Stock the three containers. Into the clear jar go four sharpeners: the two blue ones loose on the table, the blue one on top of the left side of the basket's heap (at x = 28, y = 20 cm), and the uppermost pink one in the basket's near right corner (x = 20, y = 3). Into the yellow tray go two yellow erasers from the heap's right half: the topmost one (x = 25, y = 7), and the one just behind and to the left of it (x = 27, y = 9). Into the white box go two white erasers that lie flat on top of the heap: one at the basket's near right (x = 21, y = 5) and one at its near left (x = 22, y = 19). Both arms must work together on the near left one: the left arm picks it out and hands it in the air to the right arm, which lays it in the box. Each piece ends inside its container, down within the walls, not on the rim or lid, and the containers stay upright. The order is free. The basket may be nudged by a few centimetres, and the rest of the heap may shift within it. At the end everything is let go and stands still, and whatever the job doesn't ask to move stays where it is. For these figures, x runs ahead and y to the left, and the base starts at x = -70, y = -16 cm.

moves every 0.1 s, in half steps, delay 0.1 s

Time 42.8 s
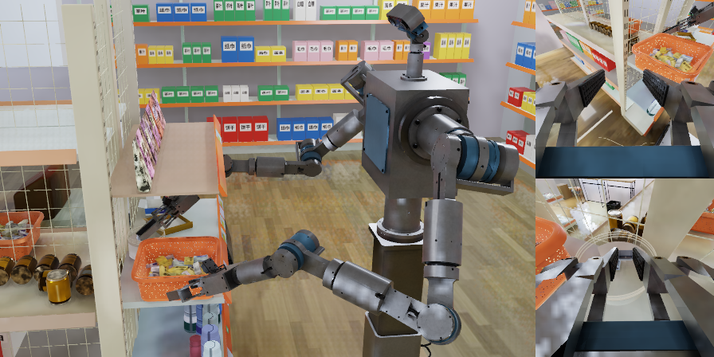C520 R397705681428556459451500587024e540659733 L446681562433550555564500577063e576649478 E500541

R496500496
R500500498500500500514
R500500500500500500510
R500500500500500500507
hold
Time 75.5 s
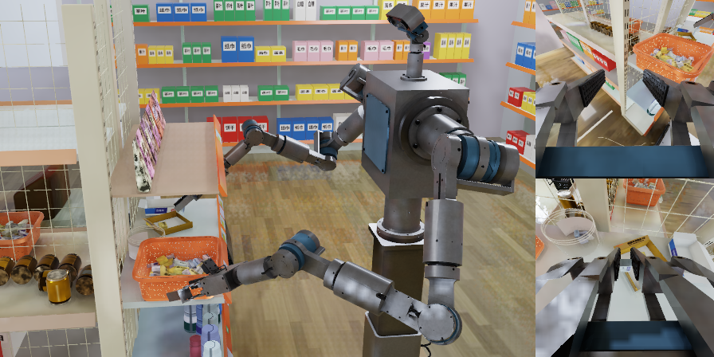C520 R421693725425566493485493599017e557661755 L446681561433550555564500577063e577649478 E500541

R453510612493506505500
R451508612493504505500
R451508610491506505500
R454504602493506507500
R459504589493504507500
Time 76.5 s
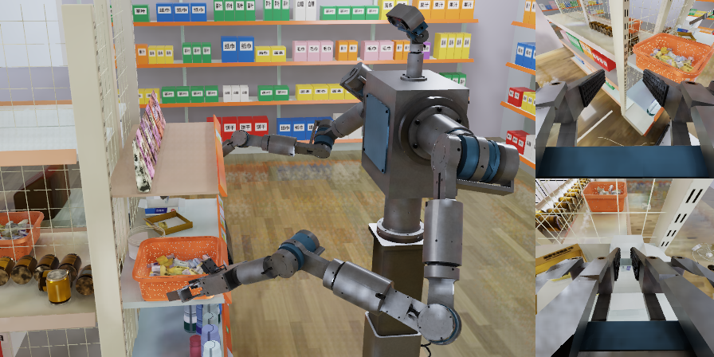C520 R401704766421561493492500600017e550653763 L446681561433550555564500577063e576649478 E500541

R480536496499500494500
R482528496
R484524497500500496500
R492514497
R498506500
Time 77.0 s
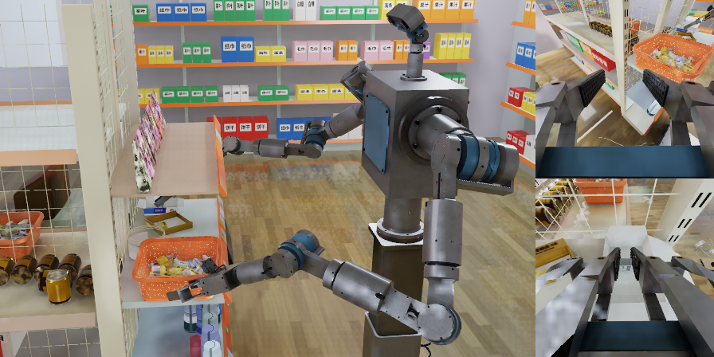C520 R396709766422563493492500600017e544652760 L446681561433550555564500577063e576649478 E500541

R500502500500500500514
R500500498500500500510
R500500500500500500507
hold
hold
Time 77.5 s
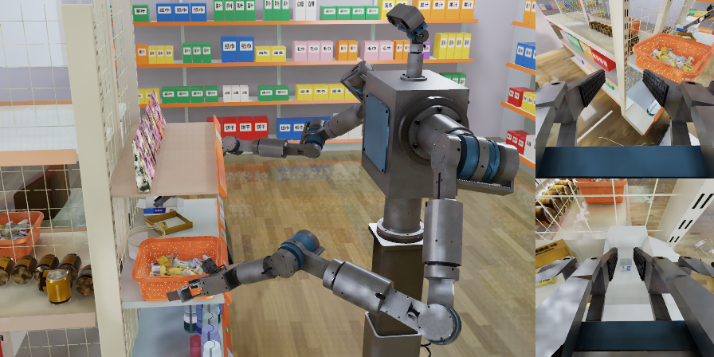C520 R396709766423563494492500600027e545652760 L446681561433550555564500577063e577649478 E500541

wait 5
R508484501500500502500
R516468501500500504500
R528450499501500508500
R537438493501500510500
R537452465500502504500
R538472443500506498500
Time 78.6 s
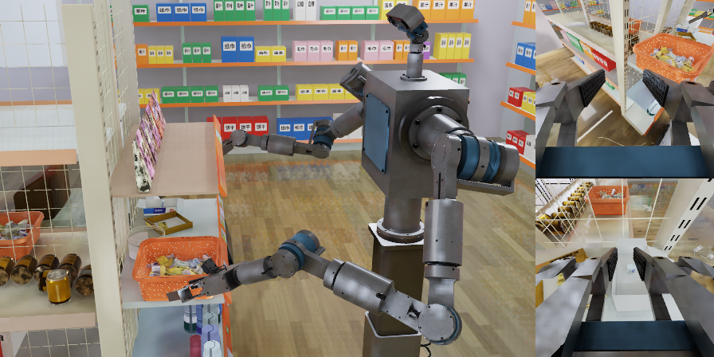C520 R404696762419559494493501600027e553655763 L446681561433550555564500577063e577649478 E500541

R540484413500506496500
R542492393500508496500
R542492387502508496500
R545492384501506494500
R543490385501508494500
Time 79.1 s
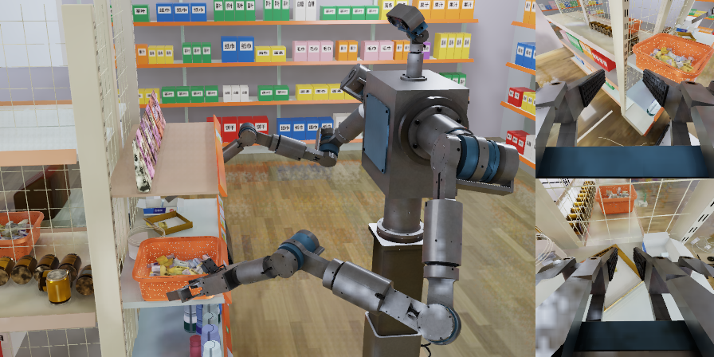C520 R415693735422562499501502600027e557661754 L446681562433550555564500577063e576649478 E500541

R543490385499510494500
R543488385498508496500
R543490383498508496500
R543488381500508496505e489518401
R543486379500508496505e490512395
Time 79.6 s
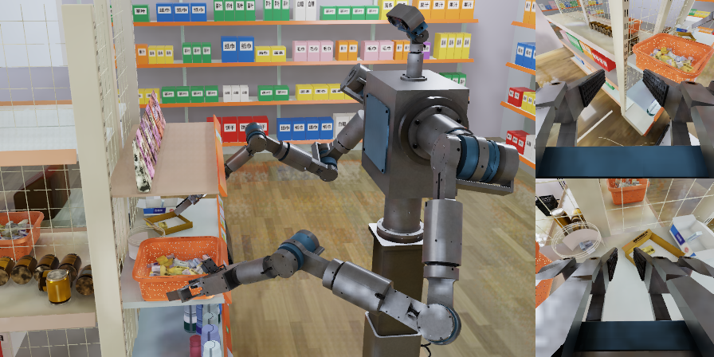C520 R427692705425566506510503599028e555666733 L446681562433550555564500577063e576649478 E500541

R543486379498508496505
R541486383498508496500
R543486381498508496500
R543486379498508496500
R543488379498508498500
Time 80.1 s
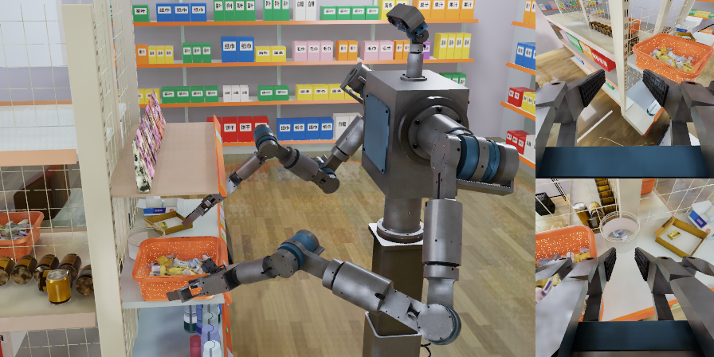C520 R439688673429570511519504598032e553666707 L446681562433550555564500577063e576649478 E500541

R543490379498508498500
R543490385500508496500
R540490387498508496500
R530494408498506496500
R523498426500504496500e471468463
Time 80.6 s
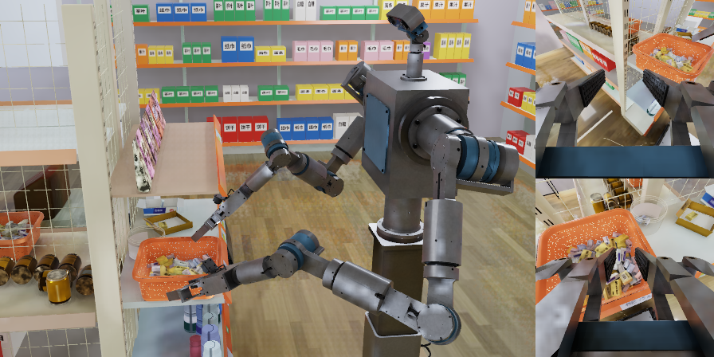C520 R449687644433572515526504596032e551659686 L446681562433550556564500577063e576649478 E500541

R502512452498504496500e461474490
R482526474
R467542493498500496500
R455554506e466490521
R463542507500500496500e464492525
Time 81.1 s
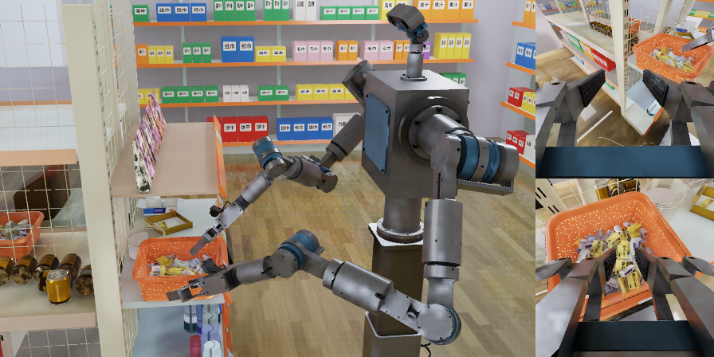C520 R445696638436575516529504596032e545654682 L446681562433550555564500577063e576649478 E500541

R475530508
R486514503
R496504502
hold
hold
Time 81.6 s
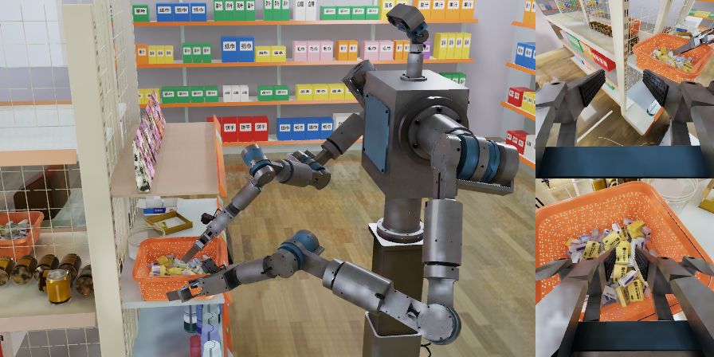C520 R441699639437576516529503596032e541653685 L446681562433550555564500577063e576649478 E500541

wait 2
R490512497500498502500
R479524492
R480528496
R482526498500498502500e485498513
R488526499e484498517
R490524503
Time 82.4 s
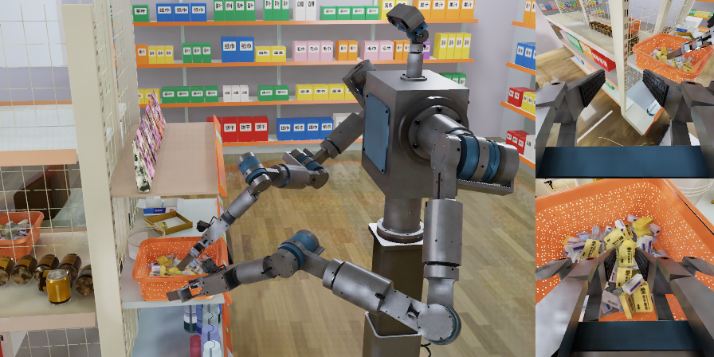C520 R437706638436575515527504596032e540653686 L446681562433550555564500577063e576649478 E500541

R494514501
R498504502
hold
hold
hold
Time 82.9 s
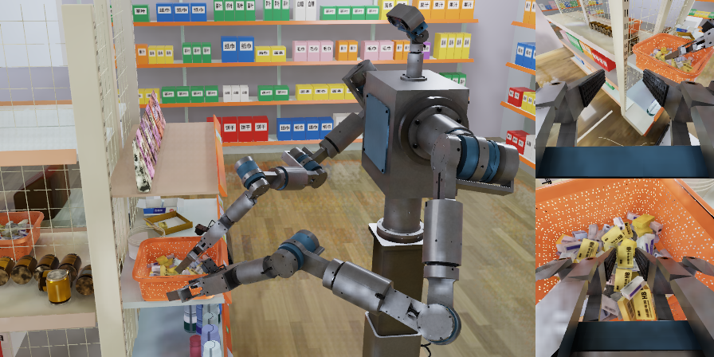C520 R436708638436575515527504596032e539652687 L446681562433550555564500577063e576649478 E500541

hold
R500502500
R498504498502502500500
R498502500502502500495
R500500502502500500495
R500502500500500500490
R500502500500500500490
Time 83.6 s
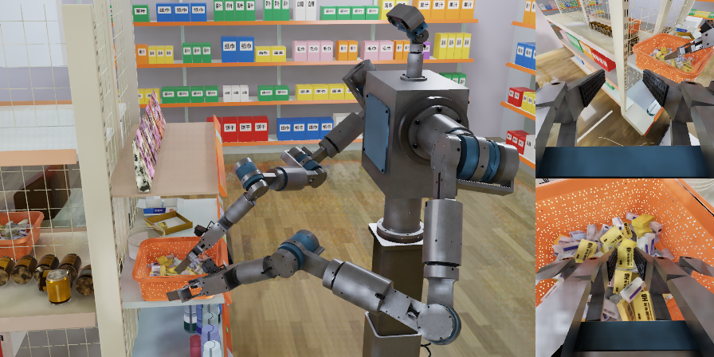C520 R436708639436575516528503596026e538652686 L446681562433550555564500577063e576649478 E500541

R500500500500500500490
R500500498500500500495
R500502500500500500495
R504488498500500500495
R510474497500500500505
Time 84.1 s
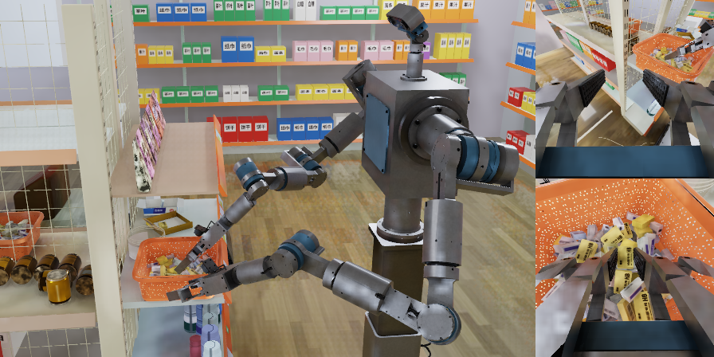C520 R436708639436575516528503596026e538652686 L446681562433550555564500577063e576649478 E500541

R518466496e489498509
R525460494e489498509
R537450493
R549442488
R549444486
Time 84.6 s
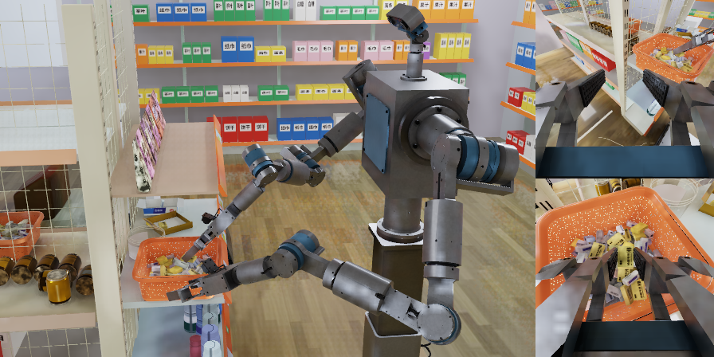C520 R444694636435574516528503596026e537651686 L446681562433550555564500577063e576649478 E500541

R545448488
R535462491
R523476492e488492503
R510490497e485494507
hold
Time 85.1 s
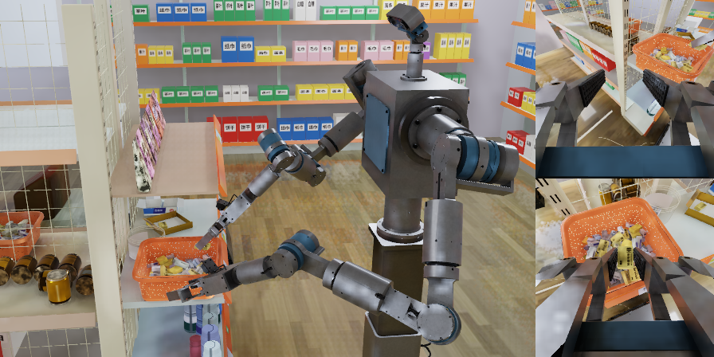C520 R453685633435575516527503596026e537650685 L446681562433550555564500577063e576649478 E500541

hold
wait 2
R496502518502498504500
R491502533501494506500
R482506565502490504500
R474508588502488502500
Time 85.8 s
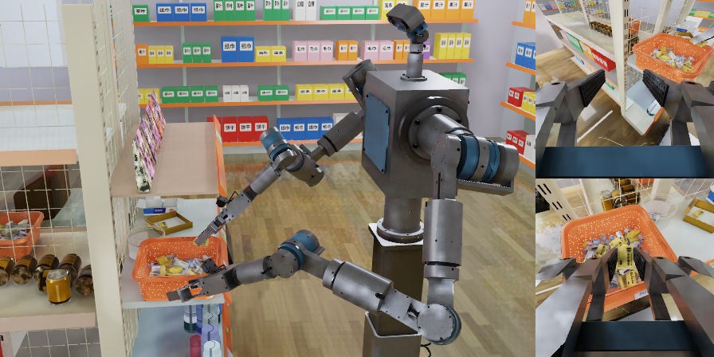C520 R450685641432572514523503597026e537653694 L446681561433550555564500577063e576649478 E500541

R468508609502486502500
R465508617500484502500
R465510615500486502500
R468512611502486500500
R467518613502486500500
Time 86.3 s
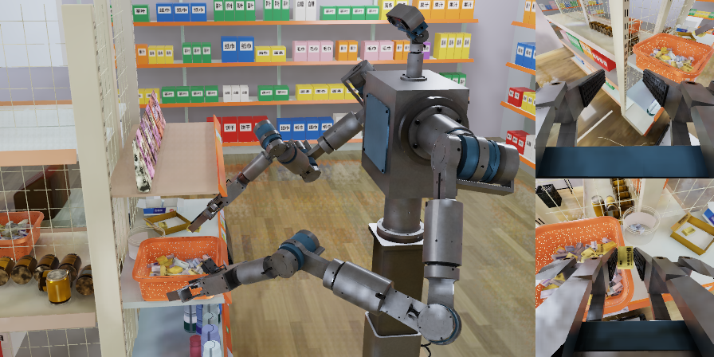C520 R441687669430571504508502600026e539659724 L446681561433550555564500577063e577649478 E500541

R467524615500486500500
R467526617500484498500
R467524615500484498500
R467522617500486500500e547486597
R467520617502486500500e546482587
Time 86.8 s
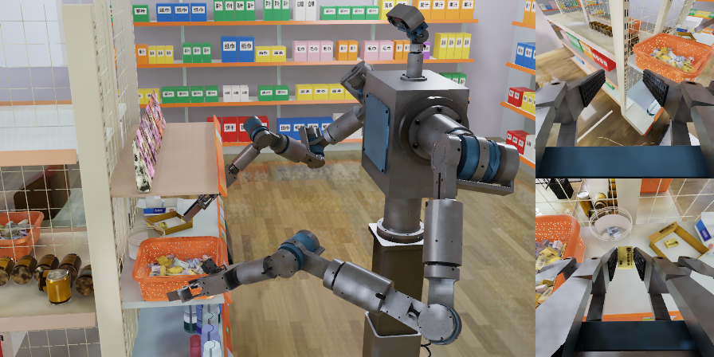C520 R432692699430571493492501600026e547657753 L446681561433550555564500577063e577649478 E500541

R467520613500484500500
R467520615500484502500
R470516608500488502500
R473514598500488500500
R477512574500490500500
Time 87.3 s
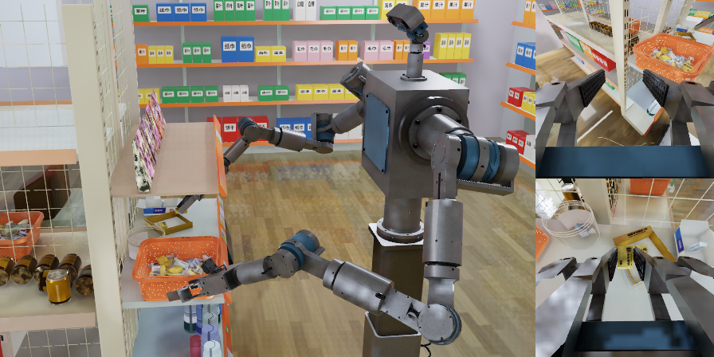C520 R424698727432571484476500597026e555651771 L446681561433550555564500577063e577649478 E500541

R481512552498494502500
R481524532
R479534514500500498500
R480536502
R480534494
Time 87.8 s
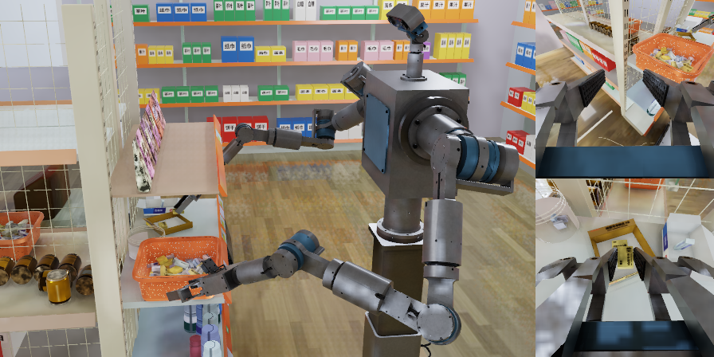C520 R419704736432571482474500597026e556649773 L446681562433550555564500577063e576649478 E500541

R484532495
R487526493
R492512495
R498502498
R500500500500500498514
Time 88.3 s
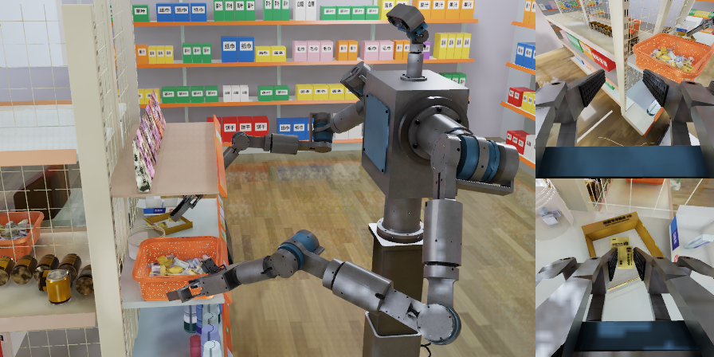C520 R417710735432571482474500597026e554651770 L446681562433550555564500577063e576649478 E500541

R500500500500500498510
R498500500500500500506
hold
hold
hold
